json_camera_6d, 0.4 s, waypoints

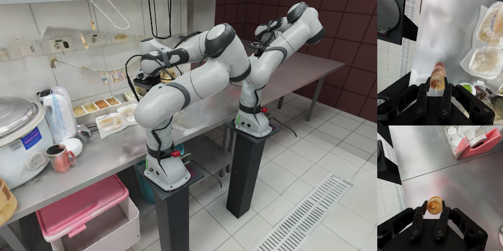R 481 -408 1709, -31 85 43, -31 -52 80, 44. L -176 -129 1275, 6 80 60, -80 -32 51, 41. Camera 1264, 0 -83 -55
{"right": {"position": [0.481, -0.408, 1.709], "rotation": [-0.898, -0.115, -0.425, -0.310, -0.519, 0.796], "gripper": 0.044}, "left": {"position": [-0.176, -0.129, 1.275], "rotation": [-0.598, 0.509, -0.619, -0.799, -0.321, 0.508], "gripper": 0.041}}

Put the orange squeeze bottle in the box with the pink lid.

{"right": {"position": [0.481, -0.441, 1.689], "rotation": [-0.895, -0.124, -0.428, -0.308, -0.523, 0.795], "gripper": 0.004}, "left": {"position": [-0.169, -0.139, 1.228], "rotation": [-0.603, 0.500, -0.621, -0.796, -0.334, 0.505], "gripper": 0.001}}
